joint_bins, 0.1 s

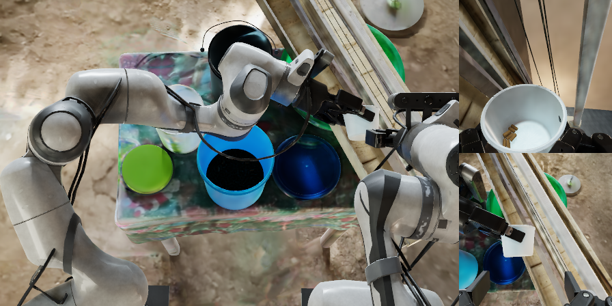R joints -4 -64 -7 -161 -2 125 -10, 346 -332 392, 48 1 -88, 2 -100 -1, 88. L joints -155 -68 102 -113 -19 154 12, 426 -300 260, -32 -91 -26, -12 -24 96, 77. Camera -75 -2 1471, 33 1 -94, 2 -100 0

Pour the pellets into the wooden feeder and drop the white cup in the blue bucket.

128 128 128 128 128 128 128 255 127 131 129 129 124 127 120 107
